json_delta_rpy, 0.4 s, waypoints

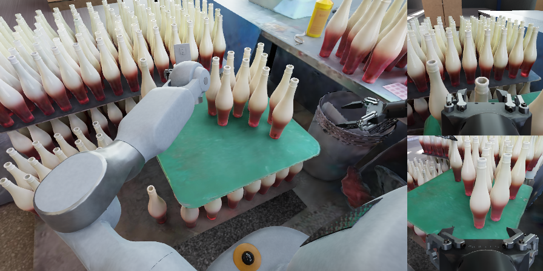R 304 -444 207, 75 32 -58, 39 -92 0, 102. L 768 -98 259, 84 -33 -44, -37 -93 0, 59. Camera 107 237 705, 56 -38 -74, -56 -83 0

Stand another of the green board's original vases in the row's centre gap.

{"left": {"position": {"x": -50.3, "y": -8.4, "z": 47.9}, "rotation": {"roll": 0.1, "pitch": 0.2, "yaw": -2.0}, "grip": 0.59}}
